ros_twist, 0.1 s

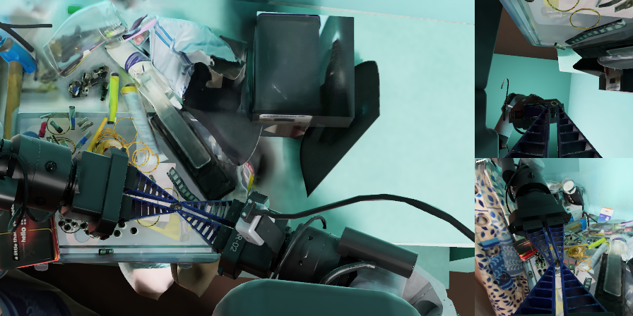R 256 118 187, 30 95 -11, 94 -32 -15, 10. L 259 138 179, -7 -85 -53, 99 0 -14, 11. Camera 133 30 1090, 22 2 -98, 9 -100 0

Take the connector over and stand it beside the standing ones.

right_twist: {linear: {x: 0.000, y: 0.000, z: 0.000}, angular: {x: 0.00, y: 0.00, z: 0.00}}
right_gripper: {position: 0.000}
left_twist: {linear: {x: 0.000, y: 0.000, z: 0.000}, angular: {x: 0.00, y: 0.00, z: 0.00}}
left_gripper: {position: 0.026}
